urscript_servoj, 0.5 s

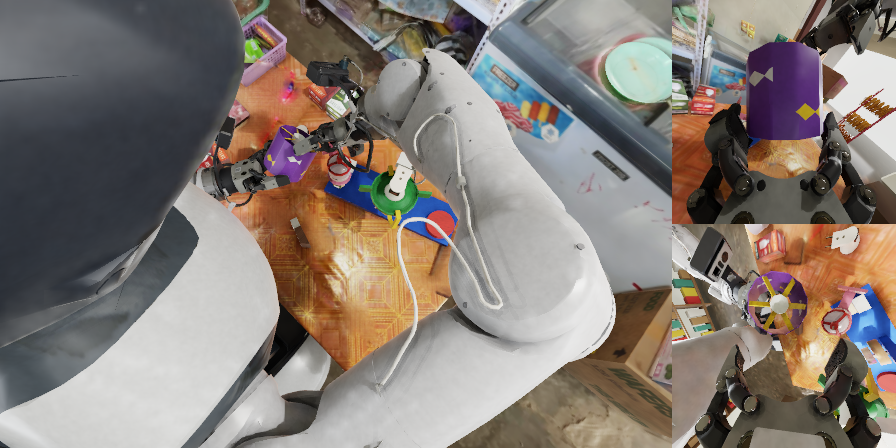R joints 36 -83 -41 -82 59 -26 54, 345 74 302, -36 47 -81, 82 -26 -52, 117. L joints 60 -29 7 -115 20 10 66, 294 125 233, 84 -52 16, -52 -67 53, 97. Camera 128 -177 925, 20 19 -96, 71 -71 1
servoj([0.6280, -1.4527, -0.7112, -1.4233, 1.0240, -0.4479, 0.9438]) # right
rq_move(7) # right
servoj([1.0414, -0.5034, 0.1176, -2.0114, 0.3452, 0.1665, 1.1520]) # left
rq_move(50) # left

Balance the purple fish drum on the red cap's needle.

servoj([0.5640, -1.4950, -0.6818, -1.3226, 1.1127, -0.4445, 1.0022]) # right
servoj([1.0480, -0.5158, 0.0951, -1.9696, 0.4102, 0.1978, 1.1629]) # left
rq_move(60) # left
